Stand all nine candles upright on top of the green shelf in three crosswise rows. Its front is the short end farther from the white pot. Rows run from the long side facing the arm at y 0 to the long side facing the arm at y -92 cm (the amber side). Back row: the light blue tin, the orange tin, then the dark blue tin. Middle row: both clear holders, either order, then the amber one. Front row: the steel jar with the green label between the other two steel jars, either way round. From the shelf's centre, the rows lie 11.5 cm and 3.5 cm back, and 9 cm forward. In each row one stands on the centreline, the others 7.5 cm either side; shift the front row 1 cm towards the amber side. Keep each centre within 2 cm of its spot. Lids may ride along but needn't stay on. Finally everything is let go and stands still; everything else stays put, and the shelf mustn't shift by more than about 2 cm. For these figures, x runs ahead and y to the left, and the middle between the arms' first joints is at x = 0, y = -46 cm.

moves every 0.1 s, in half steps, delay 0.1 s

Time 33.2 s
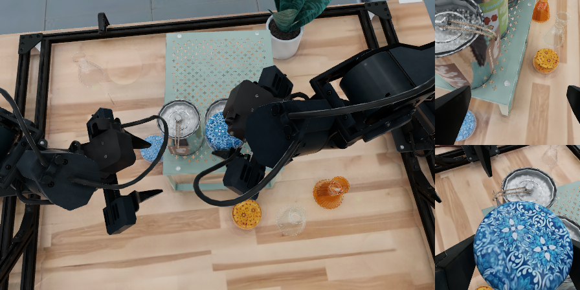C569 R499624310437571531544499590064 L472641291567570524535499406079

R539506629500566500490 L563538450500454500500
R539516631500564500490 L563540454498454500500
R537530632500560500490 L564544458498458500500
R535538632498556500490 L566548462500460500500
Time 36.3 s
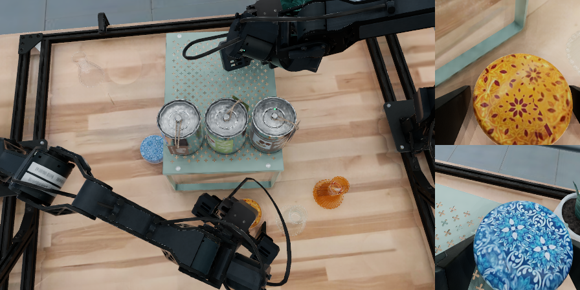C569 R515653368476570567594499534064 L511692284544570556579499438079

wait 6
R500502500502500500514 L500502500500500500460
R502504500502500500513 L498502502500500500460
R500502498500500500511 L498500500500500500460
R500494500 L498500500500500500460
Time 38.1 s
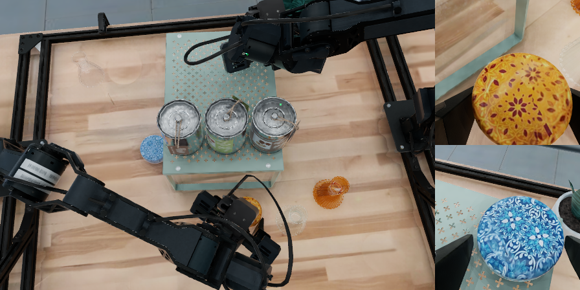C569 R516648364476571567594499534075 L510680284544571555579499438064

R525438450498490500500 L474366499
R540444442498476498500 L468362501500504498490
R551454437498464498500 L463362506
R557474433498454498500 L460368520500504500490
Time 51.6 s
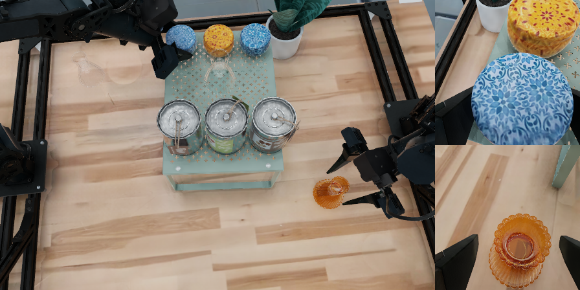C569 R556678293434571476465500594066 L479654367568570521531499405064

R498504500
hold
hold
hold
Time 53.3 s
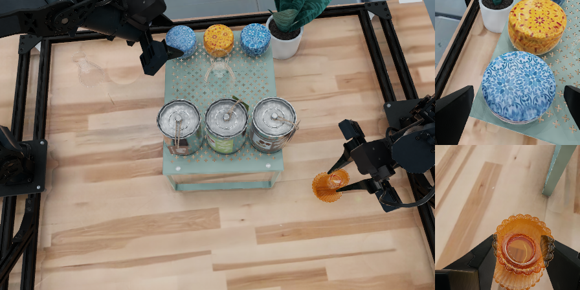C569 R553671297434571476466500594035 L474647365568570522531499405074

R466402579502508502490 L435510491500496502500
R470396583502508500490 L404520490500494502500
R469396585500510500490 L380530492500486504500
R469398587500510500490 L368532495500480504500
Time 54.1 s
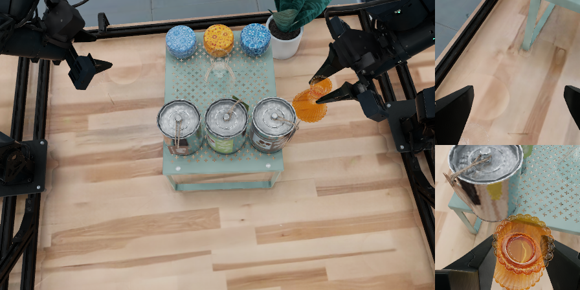C569 R535635332431571485478499598035 L428657363555575538558499419074

R406482573 L378540498495454508500
R411490563502502500490 L388538493495460506500
R438500540 L424526492498478504500
R459502526 L454516495498492502500
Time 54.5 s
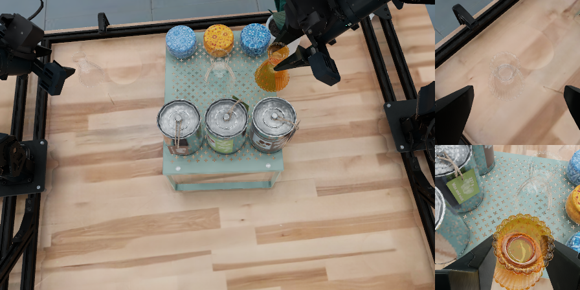C569 R518634345432572487480499598035 L406664362538578549579500439074

R483502510 L480504498
R494498503 L494502499
hold
hold
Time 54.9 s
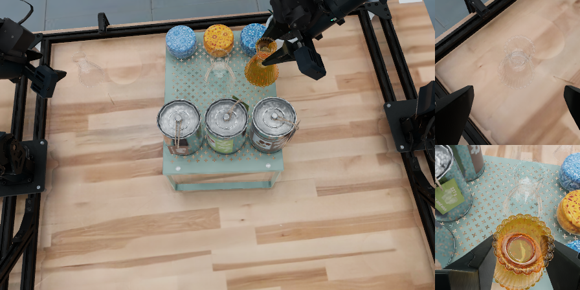C569 R516634346432572487480500598035 L403664362539578549579500438074

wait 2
R496506498 L507510507500500500492
R494514499 L517518514500500500492
R492526499 L531540533500500500494
R492528499 L541556548
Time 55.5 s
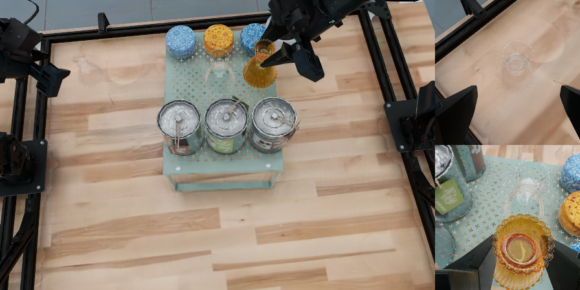C569 R515636346431571486480499598035 L407668365539578549578500438067

R496526502 L540554546
R500520502 L532546539
R500514502 L521530526
R500508500 L513518515
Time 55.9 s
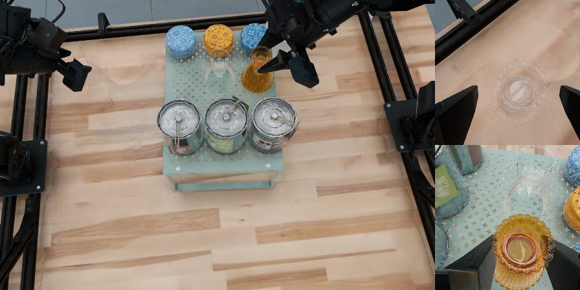C569 R514641346432572486480499598035 L414678374539578549578500438067

L505508507
L502504502
hold
hold
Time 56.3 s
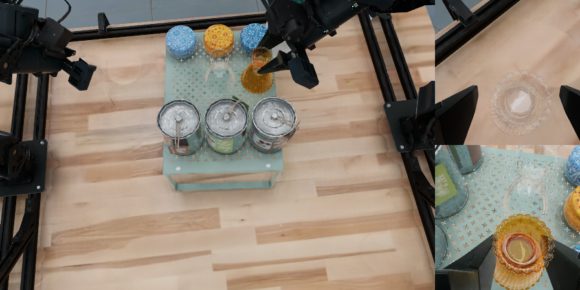C569 R514641346431571486480499598035 L414679374539578549578500438067

hold
R500502502500500500529 L500500500500502500460
R500502502500500500529 L500500500500502500460
R500502500500500500525 L500500500500500500460
R500498500500500500506 L500500500500500500464
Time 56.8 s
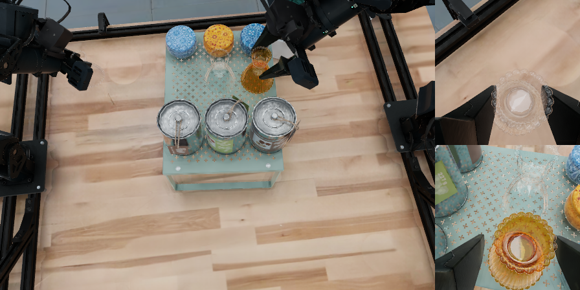C569 R514641346431572486480499598059 L414679374539578548578500438036

R498498500 L500498502500500500466
L500500500500500500466
L500498502502500500466
R506494501 L500490500
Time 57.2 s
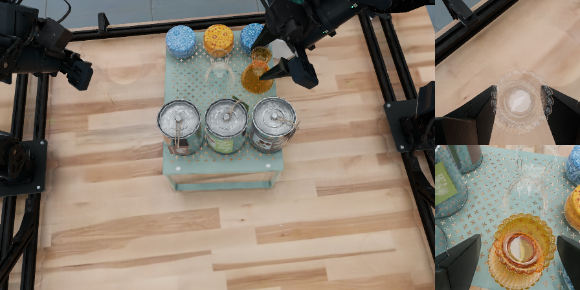C569 R514641346431571487480499598062 L414679374539578548578500438035

R510486503 L500478500
R518474504 L515468495
R524464502 L527464489500502498490
R522470500 L551440473500508498490
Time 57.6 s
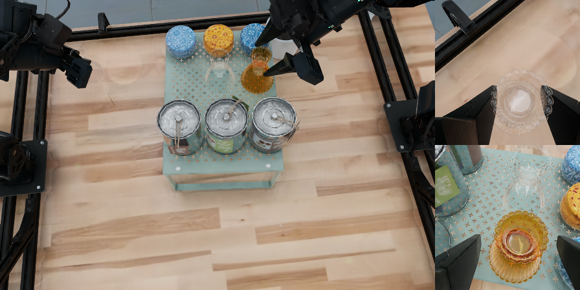C569 R517636346431572487480499598062 L417674373539578548578500437035

R516480500 L566420460500514500490
R519482490500502500500 L580406448500522500490
R526478480500504502500 L580402442500528500490
R539470468498512500500 L581402436500532500490
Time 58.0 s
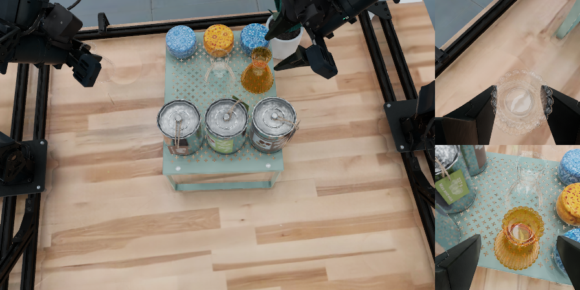C569 R521632345431571488481499598062 L432656364546578542568500426035

R548464461498520500500 L581406432500534500490
R557456451498522500500 L587416434500534500490
R561454448500522502500 L593426439500532500490
R553462453500516500500 L605446452500526500490
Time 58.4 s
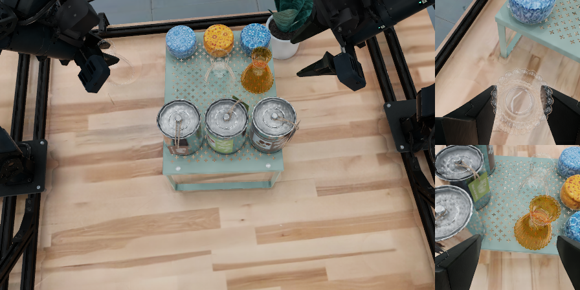C569 R532624335430571496495500600062 L450639350555578529548499412035

R542470460500508500500 L616458463500522500490
R527480475 L615476479500514500490
R518486484 L607486491500510498490
R507494495 L575498497
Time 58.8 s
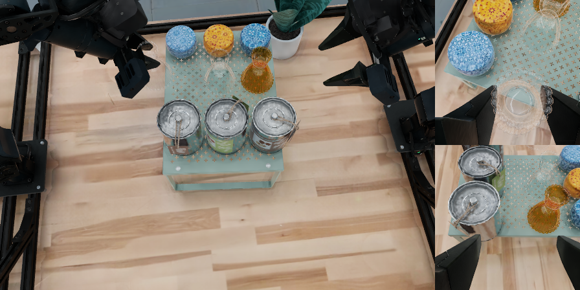C569 R538619330430571500499499600062 L472634345557579523538499407035

L548502501
L520502502
L506500501
hold
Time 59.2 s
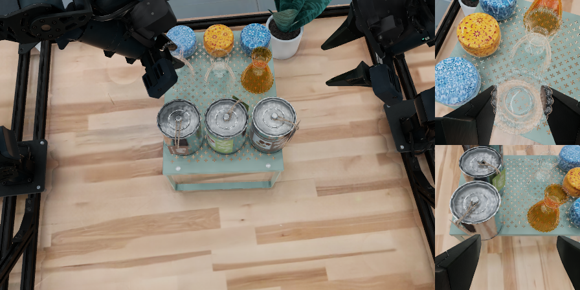C569 R539619330430571500499499600062 L478634345558578522537499407035

hold
L504512502
L508524503
L508532503
L506532501
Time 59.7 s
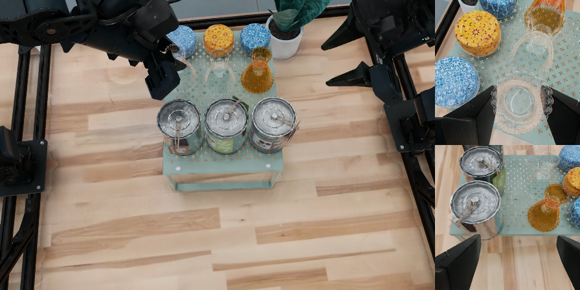C569 R539619330430571500499499600062 L479637346558578522537499407035

L502522500
L500514498
L500506500
hold
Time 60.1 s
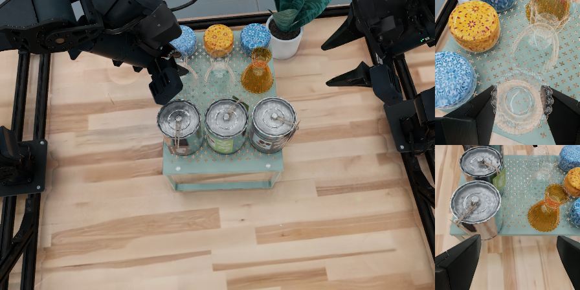C569 R539619330430571500499499600062 L479641346558578522537499407035

hold
hold
L500502500500500500528
L500502500500500502528
L500502500500500500524
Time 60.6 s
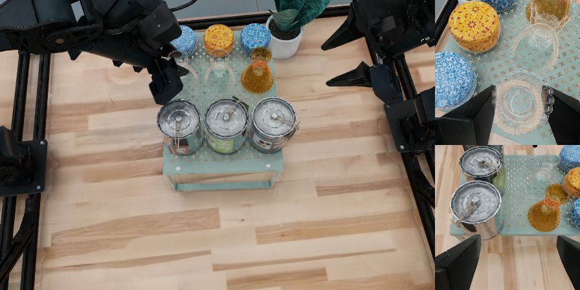C569 R539619330430571500499499600062 L479641346558578522537499407055

L500500500500500500507
hold
hold
hold
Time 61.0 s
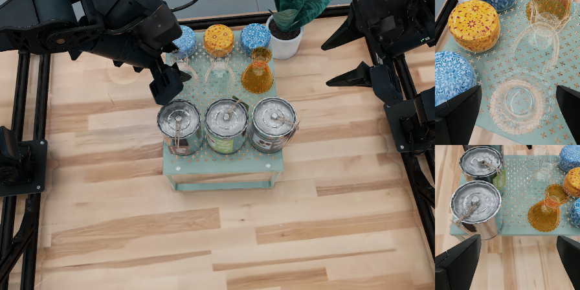C569 R539619330430571500499499600062 L479641346558578522537499407061

L492490497
L486480495
L475462491
L463448484
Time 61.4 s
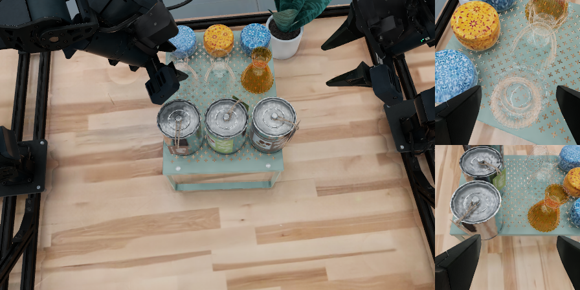C569 R539619330430571500499499600062 L477638345558578522537499407061

L444434478503500492500
L430430473505498486500
L429438471508500485500
L430446473507500487500
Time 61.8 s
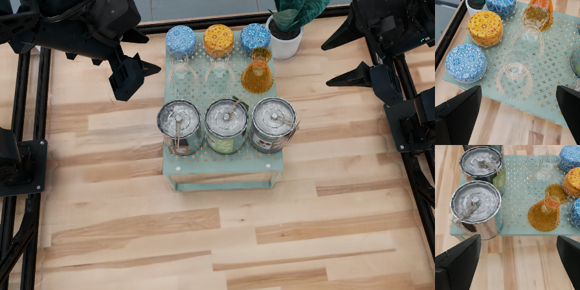C569 R539619330430571500499499600062 L464624340564573525537499407061

L450468481503500492500
L467480487
L486492495
L496496498
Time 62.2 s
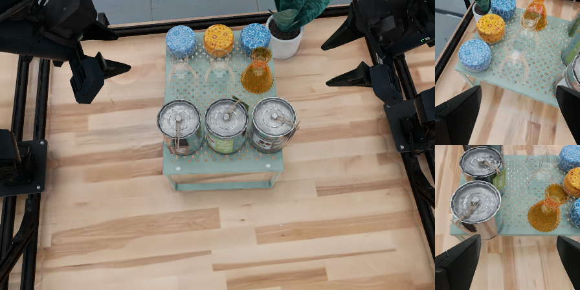C569 R539619330430571500499499600062 L457619337566570526538499407061

hold
hold
hold
hold
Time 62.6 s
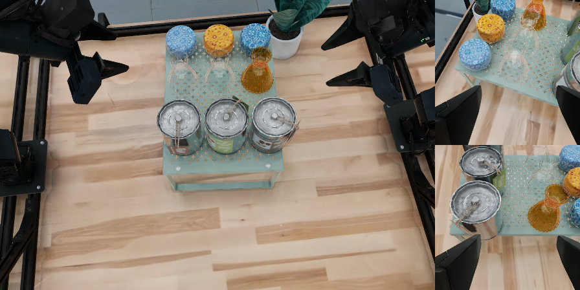C569 R539619330430571500499499600062 L457619337566570526538499407061

hold
hold
hold
hold
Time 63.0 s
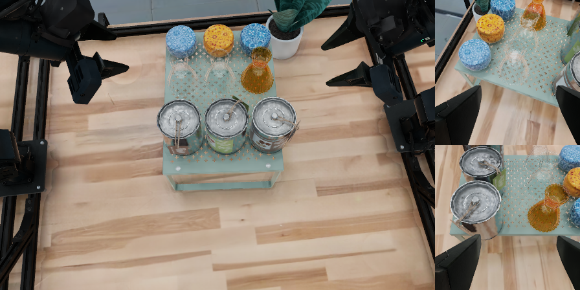C569 R539619330430571500499499600062 L457619337566570526538499407061

hold
hold
hold
hold
